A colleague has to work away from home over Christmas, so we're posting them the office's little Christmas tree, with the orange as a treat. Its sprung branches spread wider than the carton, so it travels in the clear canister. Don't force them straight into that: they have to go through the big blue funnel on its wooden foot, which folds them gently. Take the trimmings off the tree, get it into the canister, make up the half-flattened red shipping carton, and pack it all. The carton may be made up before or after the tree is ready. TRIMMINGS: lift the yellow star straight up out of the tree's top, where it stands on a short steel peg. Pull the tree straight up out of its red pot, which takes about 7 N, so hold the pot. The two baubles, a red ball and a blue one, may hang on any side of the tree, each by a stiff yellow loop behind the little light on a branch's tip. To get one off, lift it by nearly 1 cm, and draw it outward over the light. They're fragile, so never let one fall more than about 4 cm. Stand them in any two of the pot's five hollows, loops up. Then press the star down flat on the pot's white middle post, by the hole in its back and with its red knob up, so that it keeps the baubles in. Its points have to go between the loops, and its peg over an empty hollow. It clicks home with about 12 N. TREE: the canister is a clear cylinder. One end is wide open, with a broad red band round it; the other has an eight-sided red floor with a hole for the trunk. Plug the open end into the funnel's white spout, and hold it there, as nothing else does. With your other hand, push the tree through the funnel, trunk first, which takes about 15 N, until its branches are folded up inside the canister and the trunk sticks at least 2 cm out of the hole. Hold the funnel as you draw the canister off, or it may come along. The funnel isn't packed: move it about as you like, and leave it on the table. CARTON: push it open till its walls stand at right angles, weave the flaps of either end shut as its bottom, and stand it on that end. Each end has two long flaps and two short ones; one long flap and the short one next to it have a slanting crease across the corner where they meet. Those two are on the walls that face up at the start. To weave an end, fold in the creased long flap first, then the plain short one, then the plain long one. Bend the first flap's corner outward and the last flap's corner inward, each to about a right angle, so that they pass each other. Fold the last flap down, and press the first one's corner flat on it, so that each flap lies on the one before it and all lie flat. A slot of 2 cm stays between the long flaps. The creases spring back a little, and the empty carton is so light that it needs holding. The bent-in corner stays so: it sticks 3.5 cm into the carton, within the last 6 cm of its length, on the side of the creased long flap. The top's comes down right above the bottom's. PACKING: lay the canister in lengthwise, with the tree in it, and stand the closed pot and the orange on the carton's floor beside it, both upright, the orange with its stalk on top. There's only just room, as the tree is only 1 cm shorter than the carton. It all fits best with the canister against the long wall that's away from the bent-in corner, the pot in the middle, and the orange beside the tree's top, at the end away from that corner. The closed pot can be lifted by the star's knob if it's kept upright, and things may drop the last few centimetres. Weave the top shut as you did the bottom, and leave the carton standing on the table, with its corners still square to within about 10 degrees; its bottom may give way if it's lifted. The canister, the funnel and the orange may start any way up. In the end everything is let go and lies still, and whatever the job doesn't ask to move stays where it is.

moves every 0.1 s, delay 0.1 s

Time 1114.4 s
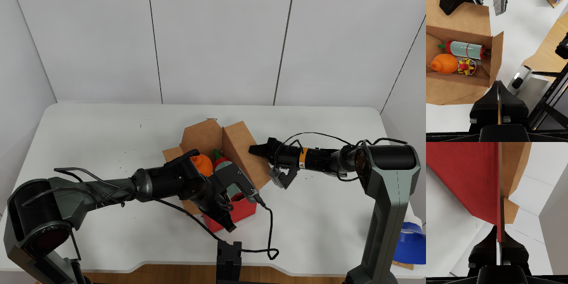C552 R527712407413529539462409485003 L507704357533592521552501415000

L503499514
L505503513
L506505513
L508507511
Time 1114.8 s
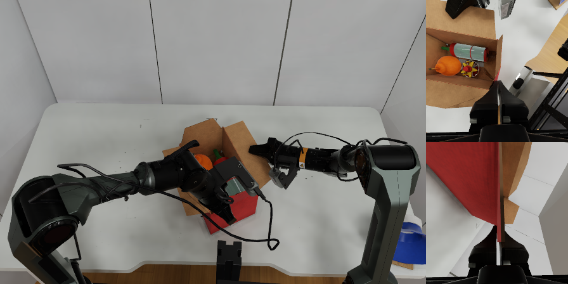C552 R527712407413529539462409485003 L507704361532592520552500415000

L510508510
L509505508
L507501506
L502493501
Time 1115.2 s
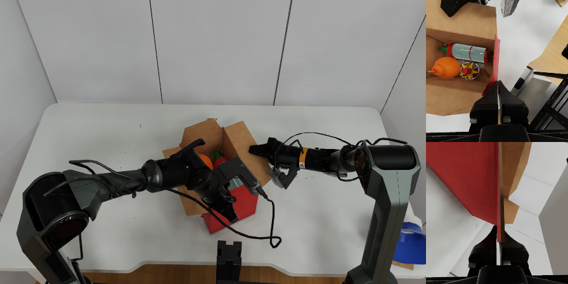C552 R527712407413529539462409485003 L509707363531593519552500415000

L498488497
L495484494
L493483490
L493490492
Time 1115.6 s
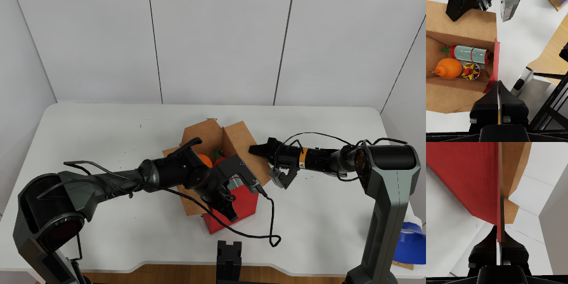C552 R527712407413529539462409485003 L509705363533592521552500415000

L495496494
L497499496
L498500496
L498499497
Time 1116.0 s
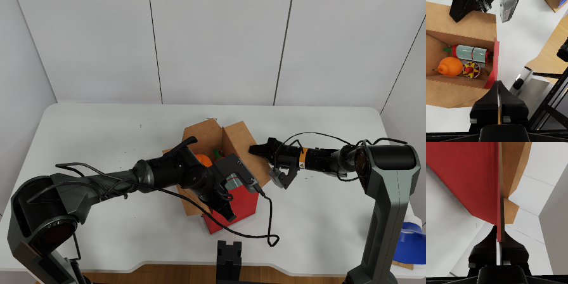C552 R527712407413529539462409485003 L507702362533592521552500415000

L498499497
L498499497
L498499497
L498499497
L499500497
L500500498
hold
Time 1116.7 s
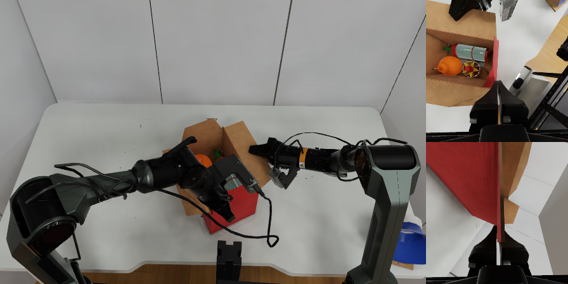C552 R527712407413529539462409485003 L507702361533592520552500415000

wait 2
L490502498500498500500
L480504497500497500500
L475507498500496500500
L476508502501496499500
